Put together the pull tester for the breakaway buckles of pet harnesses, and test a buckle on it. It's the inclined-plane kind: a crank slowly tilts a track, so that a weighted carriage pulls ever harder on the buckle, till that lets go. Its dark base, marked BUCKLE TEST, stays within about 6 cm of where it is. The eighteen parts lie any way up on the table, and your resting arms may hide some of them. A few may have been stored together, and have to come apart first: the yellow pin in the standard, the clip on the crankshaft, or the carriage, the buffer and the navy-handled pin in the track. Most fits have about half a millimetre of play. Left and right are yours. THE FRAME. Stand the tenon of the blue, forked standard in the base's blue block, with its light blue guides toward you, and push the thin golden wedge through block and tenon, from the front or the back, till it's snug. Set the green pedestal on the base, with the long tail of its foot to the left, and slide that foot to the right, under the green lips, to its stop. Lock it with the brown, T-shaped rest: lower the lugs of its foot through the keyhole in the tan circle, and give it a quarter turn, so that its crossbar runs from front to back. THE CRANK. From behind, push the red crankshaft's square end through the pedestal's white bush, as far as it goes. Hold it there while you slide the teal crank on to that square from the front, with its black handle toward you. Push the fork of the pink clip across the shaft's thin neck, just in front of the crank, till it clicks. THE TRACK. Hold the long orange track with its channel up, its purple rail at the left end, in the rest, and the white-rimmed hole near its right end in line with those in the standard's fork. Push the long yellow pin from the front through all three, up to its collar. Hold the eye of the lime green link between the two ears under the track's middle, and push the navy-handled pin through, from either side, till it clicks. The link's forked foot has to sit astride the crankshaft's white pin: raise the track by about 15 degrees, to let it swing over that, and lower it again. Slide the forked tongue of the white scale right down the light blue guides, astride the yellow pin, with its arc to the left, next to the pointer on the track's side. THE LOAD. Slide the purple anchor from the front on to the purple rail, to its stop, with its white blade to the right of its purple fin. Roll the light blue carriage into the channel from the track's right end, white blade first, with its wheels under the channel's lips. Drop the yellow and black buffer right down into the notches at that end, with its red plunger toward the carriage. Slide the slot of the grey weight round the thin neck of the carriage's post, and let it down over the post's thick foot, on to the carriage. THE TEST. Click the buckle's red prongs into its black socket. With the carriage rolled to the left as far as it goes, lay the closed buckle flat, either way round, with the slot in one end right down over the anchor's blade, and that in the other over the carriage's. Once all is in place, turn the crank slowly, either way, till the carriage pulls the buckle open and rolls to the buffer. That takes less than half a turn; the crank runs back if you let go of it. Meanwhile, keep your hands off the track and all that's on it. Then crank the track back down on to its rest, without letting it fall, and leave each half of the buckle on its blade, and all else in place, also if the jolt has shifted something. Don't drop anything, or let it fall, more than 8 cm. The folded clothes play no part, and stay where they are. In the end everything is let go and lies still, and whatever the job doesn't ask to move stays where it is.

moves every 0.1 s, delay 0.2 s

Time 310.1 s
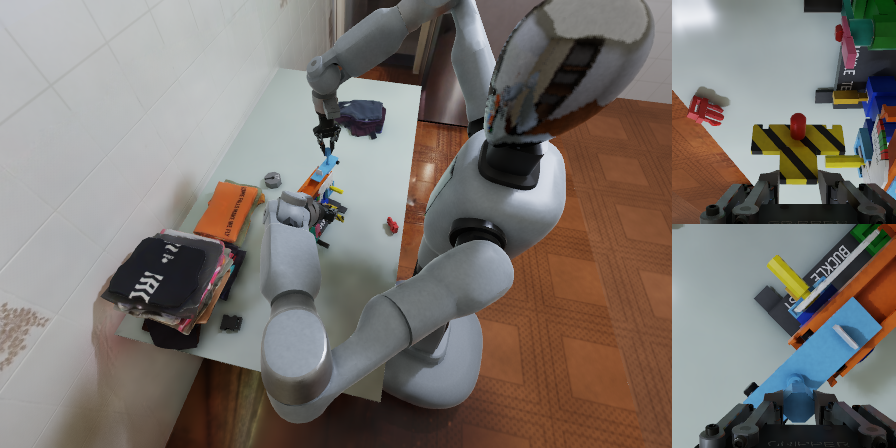C556 R494698459499600499404499471022e567571465 L503697395532571563411499546029e493612263

R497500494
R497500495
R497500495
R496500495
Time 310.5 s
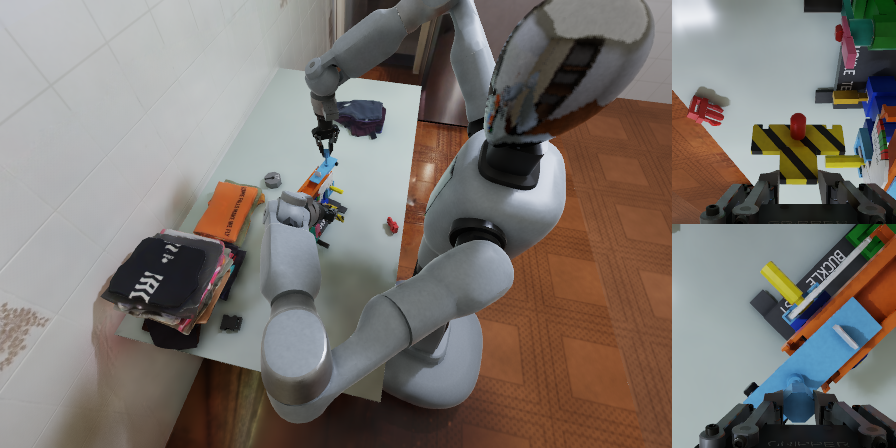C556 R493698457499600498404499471022e566572464 L503697395532571563411499546029e493612263

R497500495
R497500495
R497500494
R497500495
